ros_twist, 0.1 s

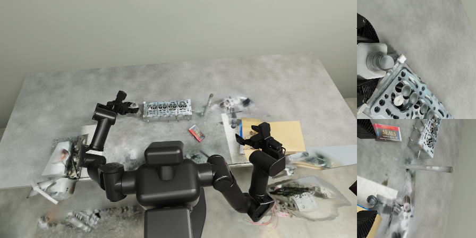R 271 -445 260, 76 30 -58, 37 -93 0, 105. L 596 226 113, 48 -51 -71, -73 -68 0, 52. Camera -176 -46 1277, 48 -3 -88, -9 -100 -2

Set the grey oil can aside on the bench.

right_twist: {linear: {x: 0.000, y: 0.000, z: 0.000}, angular: {x: 0.00, y: 0.00, z: 0.00}}
right_gripper: {position: 0.105}
left_twist: {linear: {x: -0.001, y: 0.010, z: -0.004}, angular: {x: 0.00, y: 0.00, z: 0.00}}
left_gripper: {position: 0.030}
